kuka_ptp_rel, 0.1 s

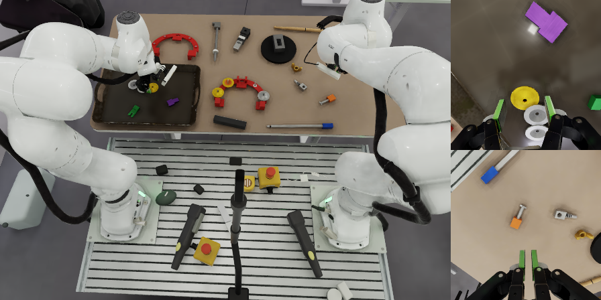R joints -8 -27 19 -147 6 125 -139, 412 -342 150, 7 -5 -100, 55 83 0, 12. L joints -12 -9 2 -150 3 142 99, 424 339 25, 0 2 -100, -95 31 0, 60. Camera -313 9 1073, 41 2 -91, 4 -100 -1

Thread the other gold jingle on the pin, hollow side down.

L: PTP_REL {A1 -0.01, A2 0.32, A3 0.05, A4 -0.08, A5 0.02, A6 0.40, A7 0.00}
L: GRIP(60.1)
